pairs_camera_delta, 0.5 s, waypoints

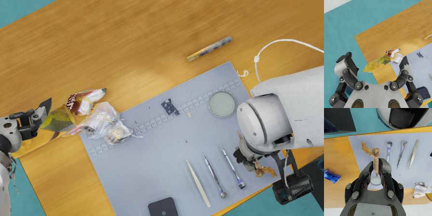R 194 106 864, 8 40 91, -91 40 -10, 14. L -268 -13 725, -4 -63 78, 100 -2 3, 121. Camera 916, 0 -24 -97

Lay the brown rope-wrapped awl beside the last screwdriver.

R: position x=+5 y=+9 z=+19 rotation rx=-0.5 ry=+0.2 rz=-0.8 grip=-14
